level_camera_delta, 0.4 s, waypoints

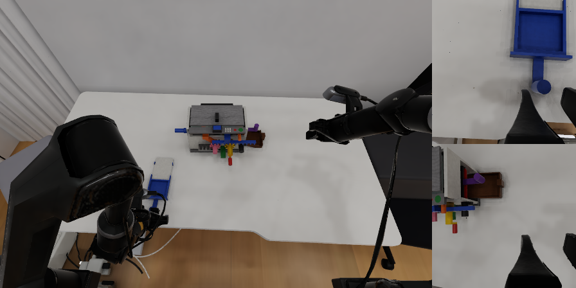R 280 480 338, -25 89 39, 96 27 0, 39. L -201 640 173, -2 86 50, 100 2 2, 36. Camera 684, 0 84 54, 100 0 0

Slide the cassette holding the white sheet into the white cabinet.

R500500500500500500499 L503524509500499499501
